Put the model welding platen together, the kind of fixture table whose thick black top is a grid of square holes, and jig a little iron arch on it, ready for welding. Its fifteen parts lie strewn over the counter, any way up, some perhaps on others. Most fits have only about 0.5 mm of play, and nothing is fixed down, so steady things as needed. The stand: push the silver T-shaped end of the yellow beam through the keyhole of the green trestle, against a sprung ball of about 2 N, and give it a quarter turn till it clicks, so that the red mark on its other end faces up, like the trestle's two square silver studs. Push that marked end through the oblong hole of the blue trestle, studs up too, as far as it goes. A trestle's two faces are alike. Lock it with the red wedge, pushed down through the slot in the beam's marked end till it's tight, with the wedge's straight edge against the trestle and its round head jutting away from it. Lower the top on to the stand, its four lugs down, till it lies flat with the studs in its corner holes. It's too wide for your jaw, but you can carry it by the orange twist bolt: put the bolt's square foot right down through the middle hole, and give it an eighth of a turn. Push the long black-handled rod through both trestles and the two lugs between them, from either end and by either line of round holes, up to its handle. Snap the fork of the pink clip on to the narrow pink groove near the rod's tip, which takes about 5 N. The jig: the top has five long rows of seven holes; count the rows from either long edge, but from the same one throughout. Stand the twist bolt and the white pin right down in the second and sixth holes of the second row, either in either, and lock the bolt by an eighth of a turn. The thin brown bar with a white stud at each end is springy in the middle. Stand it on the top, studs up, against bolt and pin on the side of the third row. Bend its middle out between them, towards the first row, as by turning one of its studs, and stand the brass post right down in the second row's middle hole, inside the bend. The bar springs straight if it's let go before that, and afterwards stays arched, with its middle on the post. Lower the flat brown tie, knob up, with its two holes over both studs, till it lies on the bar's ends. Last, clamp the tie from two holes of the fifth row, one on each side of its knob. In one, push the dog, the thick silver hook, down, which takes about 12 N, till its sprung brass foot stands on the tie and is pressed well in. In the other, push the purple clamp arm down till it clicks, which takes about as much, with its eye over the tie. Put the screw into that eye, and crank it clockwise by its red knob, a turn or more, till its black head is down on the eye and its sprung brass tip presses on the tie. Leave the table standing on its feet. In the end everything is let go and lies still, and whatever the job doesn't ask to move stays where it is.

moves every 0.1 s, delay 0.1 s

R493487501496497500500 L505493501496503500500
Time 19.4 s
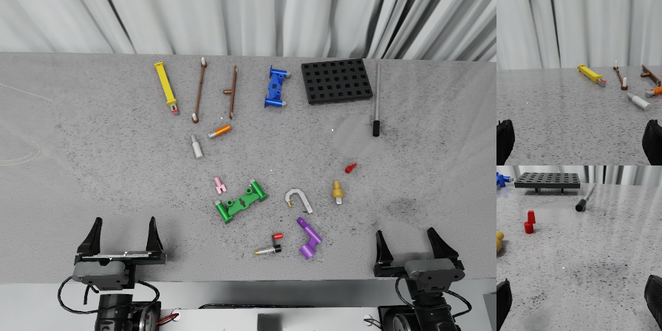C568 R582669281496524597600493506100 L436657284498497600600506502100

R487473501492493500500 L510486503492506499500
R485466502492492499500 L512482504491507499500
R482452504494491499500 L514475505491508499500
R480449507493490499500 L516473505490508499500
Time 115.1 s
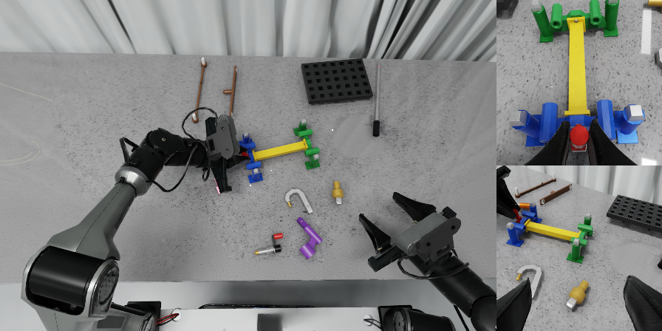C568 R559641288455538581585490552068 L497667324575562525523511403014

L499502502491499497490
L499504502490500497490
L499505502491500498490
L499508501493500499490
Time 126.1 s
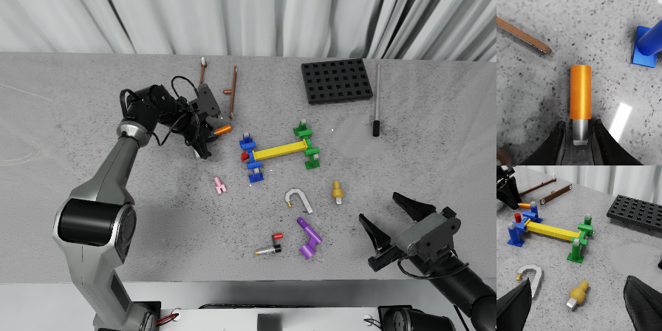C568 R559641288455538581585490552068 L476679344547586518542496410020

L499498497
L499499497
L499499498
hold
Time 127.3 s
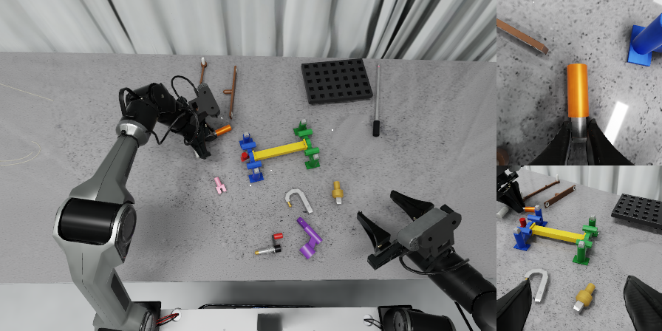C568 R557639290452539578585501552068 L475678343547587516542494409011

R487483520484505516495 L500467501507497499490
R486484521484505515495 L500455502510496499490
R491488517490505510500 L499463502509497500490
R490489516491505509500 L502463500510495500490
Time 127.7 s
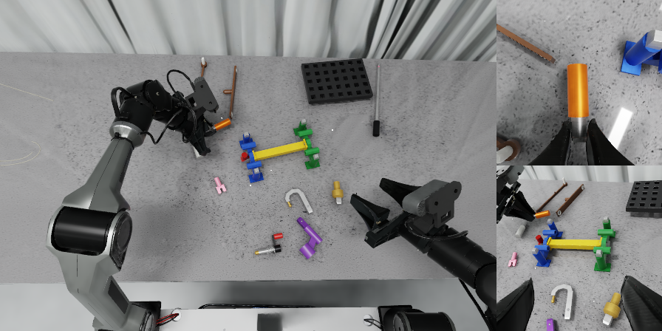C568 R552635295447544572585526546064 L476668343548584524545499411011

R488488517491505509500 L505461498512494499490
R489487517492505509500 L508463498512494499490
R487486518492505509495 L517466495511493496490
R484486519492505509495 L525471491509492494490
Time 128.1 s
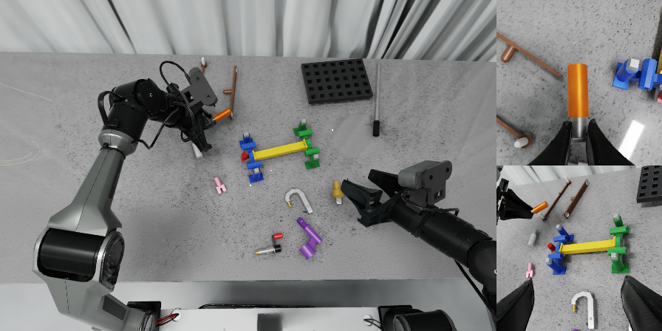C568 R547634300444548567582542538062 L478657341548581534551506414011

R485485517493505508500 L526476491508492494490
R483485517493505508500 L530478489507492492490
R482485516493505508500 L532479487507491491490
R480485517494506509500 L533480485507491490490
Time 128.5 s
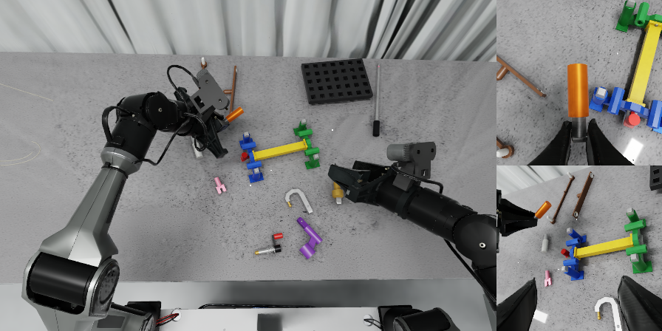C568 R540632305441551562578556528060 L487650335552576540557504418011

R478485516494506509495 L533480484506491488490
R476484516494506509495 L532479483506491487490
R475483515495506509500 L531479483506491486490
R476482514496506509500 L530479481505491485490
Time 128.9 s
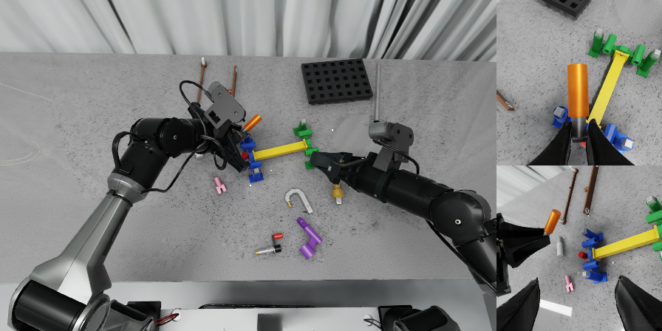C568 R531632309438554558573567515055 L498645326557568545564498423011

R477482512497505508500 L528479480505492485490
R479481511498505507500 L525480482504492485490
R487481508502504505500 L517483491505494489490
R493481506504503503500 L514485495505494490490
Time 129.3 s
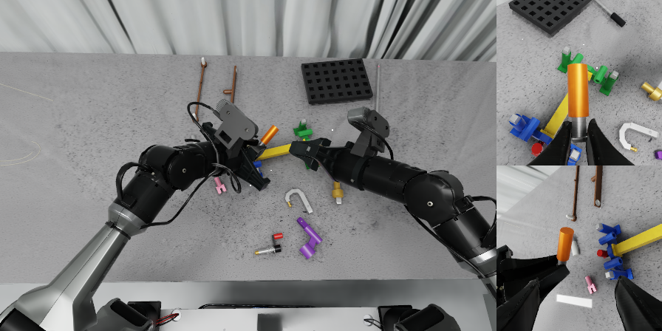C568 R522632312437555554567574503055 L505640316563561548567487427011

R497481505506502502500 L511487496505495491490
R499480504507502502500 L511488496505495491490
R500480503508502501500 L510488498505496492490
R501480503508502501500 L508489501505496494490
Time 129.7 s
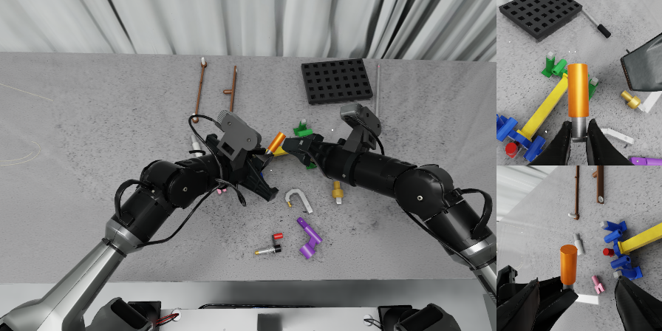C568 R520632313436556553566575500055 L508638311567556549568481429011

R501479503509502501500 L507490503505496495490
R502479503509502501500 L505491506506496496490
R503479503509502501500 L504492507506496496490
R504479503509501500500 L504492507507496496490
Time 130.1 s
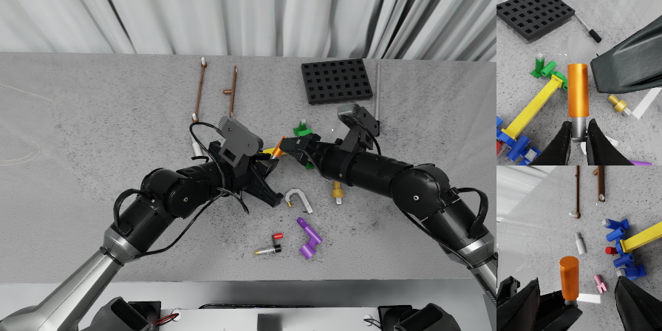C568 R519632313436556553565576499055 L510637308568554549568477431011

R505479503510501500500 L505492505506497496490
R505479503510501500500 L504492507506497497490
R505480502510501500500 L503493509507497498490
R505481501509501500500 L502494511507497498490
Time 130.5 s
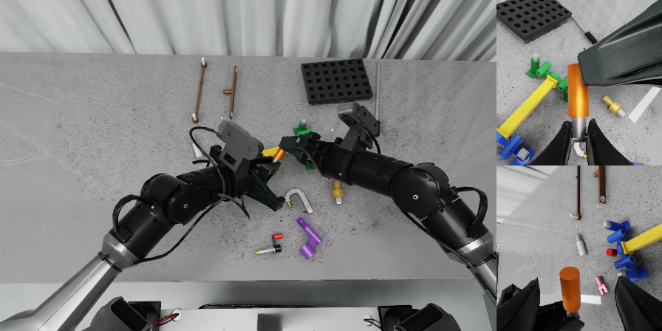C568 R520631314436555554565576500055 L511636307569553549568474432011

R504485500507501500500 L501494512507497499490
R502491500504500500500 L501494512507498499490
R501496500 L501494512507498499490
L501495511507498500490
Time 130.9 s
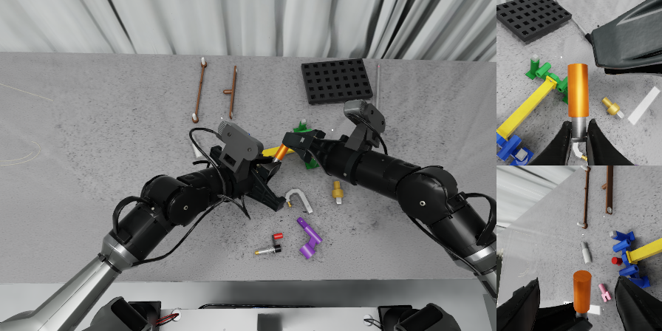C568 R520627314437552558566575505055 L511636307569551551569475432011

L501497509505498500490
L501499506503499500490
L501501504
L500502502
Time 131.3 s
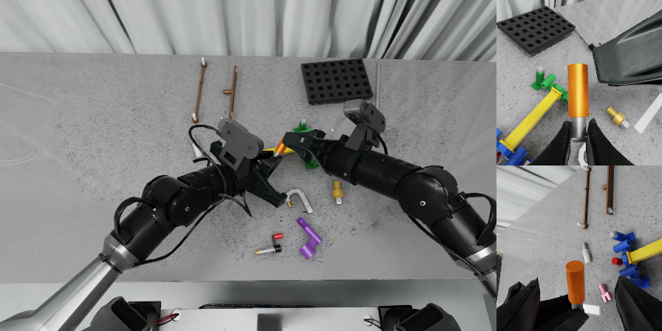C568 R520627314437552558566575505055 L511634309569549554570478432011

hold
hold
hold
hold
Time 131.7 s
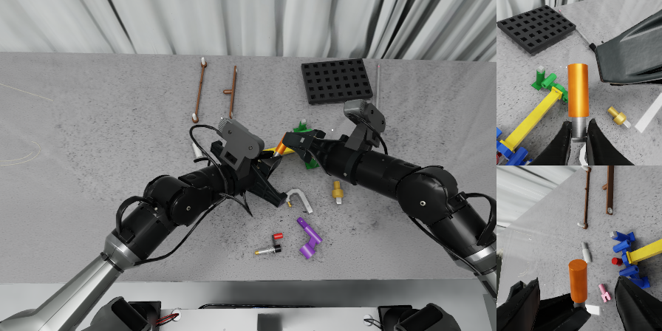C568 R520627314437552558566575505055 L511635309569549554569478432011

R495503504500500500482
R492506508500500500482
R490507510500499500491
R489510509
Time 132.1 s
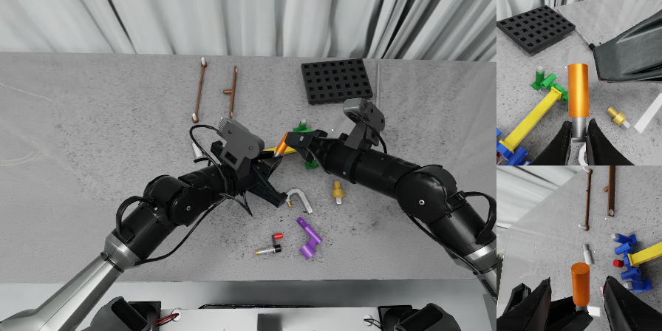C568 R520627316437551558566575506038 L511635309569549554569478432011

R489510508
R490508506
R491507505
R491507505
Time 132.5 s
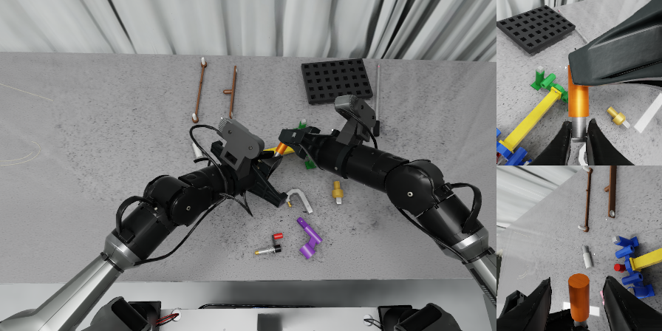C568 R517629318436551558566575506037 L511635309569549554569478432011

R491507505
R493506504
R495504503
R496503501
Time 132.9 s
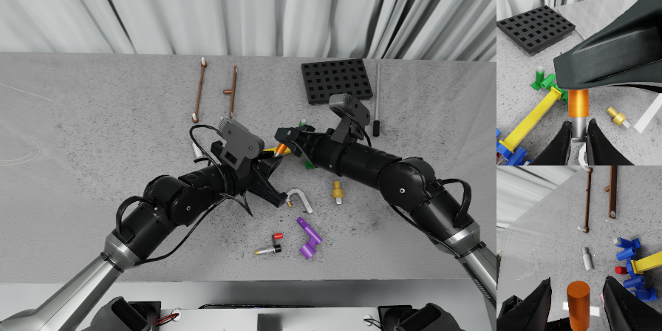C568 R516631319436551558566575506037 L511635309569549554569478432011

R496502500499500500463
R497503500499500500463
R497503500499500500478
R498503500499500500486
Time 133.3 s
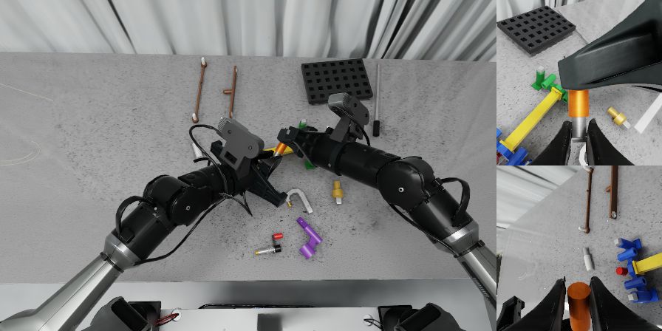C568 R516631319436551558565575506016 L511635309569549554570478432011

R498503500499500500486
R499502500499500500486
R499502500
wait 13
L501499499500500500514
L501499499500500500514
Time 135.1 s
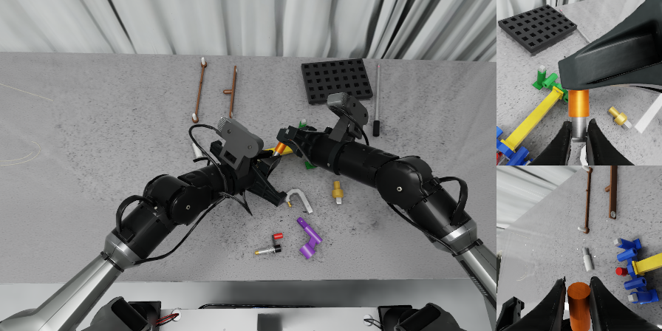C568 R515631320436551558565575505016 L511635310568549554570478432013

L501499499500500500511
R501498499 L498499502
R501498499 L498499502
R500498498 L498499502
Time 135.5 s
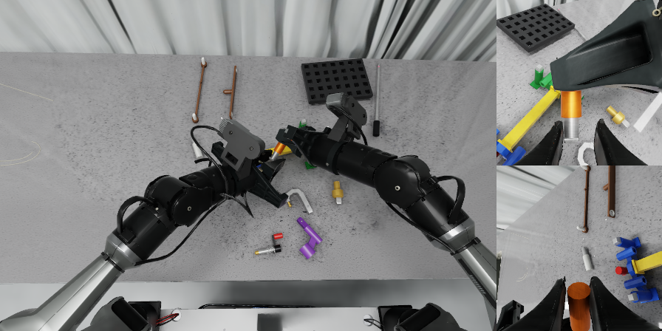C568 R515632320437552557565576504016 L511635309569549553569477432024

R500498498 L499499502
R500498499 L492494496
R501498499 L486490491
R501498499 L480491490500501502500
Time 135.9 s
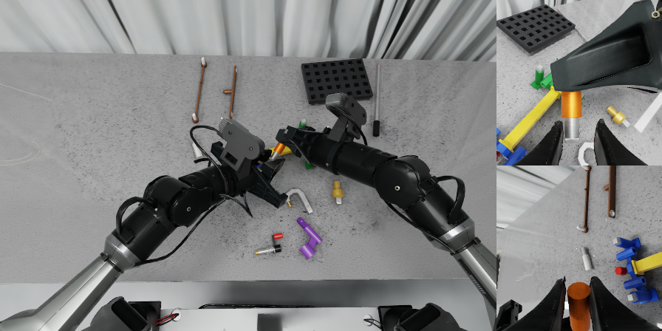C568 R515632319436552557566575505016 L510633308569548554569478431024

R501498499 L476497492499501504500
R504497515505502500490 L475510503498504507510
R507496530509505499490 L477518512497505508510
R509496537511506499490 L481520514497506508505
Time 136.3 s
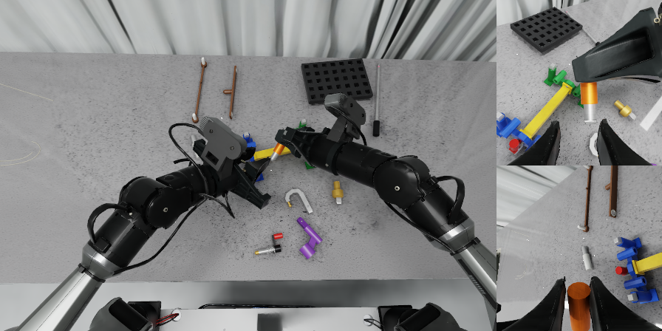C568 R515631321437551558566575507016 L501632310567551554570482431033

R513496544512508499490 L483522517497508507511
R515496546513509498490 L482523520497509506510
R518495549514510498490 L481524521497510504505
R514495537511508498490 L489518513496508502500
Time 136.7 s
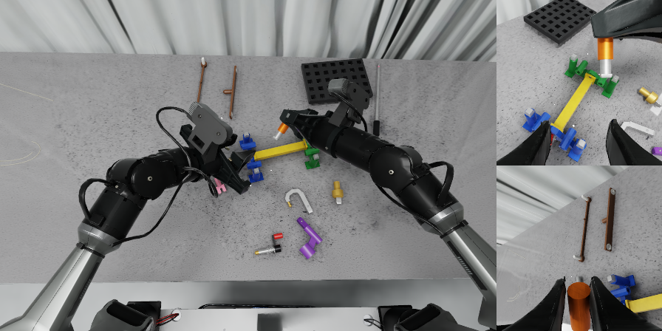C568 R519632334442545568569572511016 L494637318566556551567489426042

R517495536510509498490 L489514511498509500510
R520495537511509497490 L486512513499510498510
R525495543513511496490 L481512516500511497506
R521495533510509496490 L489509509499509497500
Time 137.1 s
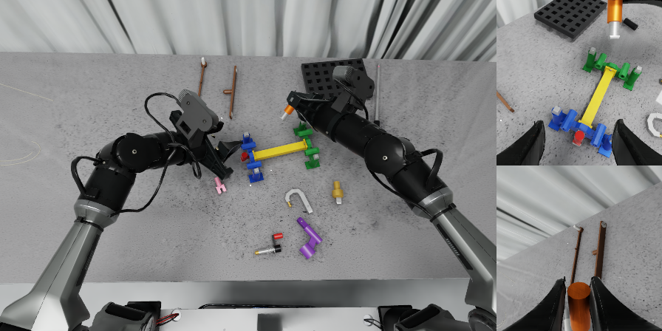C568 R524633345449540577572568513016 L487641326567556549562494422052

R523495532510509496490 L489505508500510495510
R526494533511510495490 L486502509502511493510
R532494538512511493490 L481501512505512492505
R526493529510509495490 L489500505503510492500
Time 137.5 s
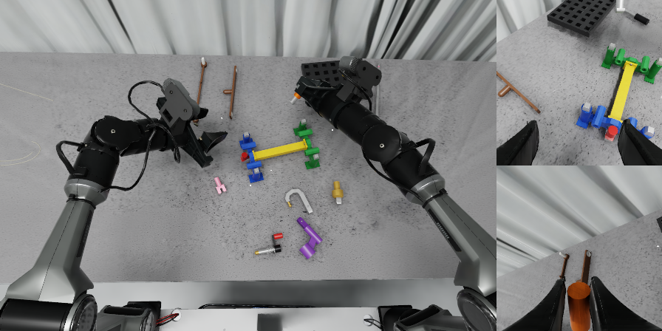C568 R530635355459535584577563511016 L478643334570553549558499418062

R527494528510509494490 L491496503504509491507
R529494529510510492490 L491493502505509490507
R532494532511511491490 L488491503506510489500
R533498535512513488490 L492491501505509489500
